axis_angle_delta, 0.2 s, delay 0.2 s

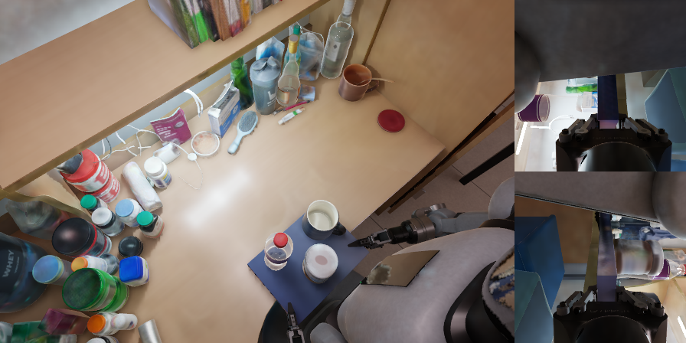R 143 -137 13, 47 88 -1, 0 0 100, 24. L 143 109 13, 84 -54 -1, 0 1 -100, 24. Camera 173 202 995, 31 -27 -91, -65 -76 0

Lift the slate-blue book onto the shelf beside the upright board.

right position: 0.1 0.0 0.3; rotation: 0.23 -0.97 -0.02 0.4; gripper: 0.0
left position: 0.0 0.0 0.3; rotation: -0.65 -0.76 -0.09 0.7; gripper: 0.0
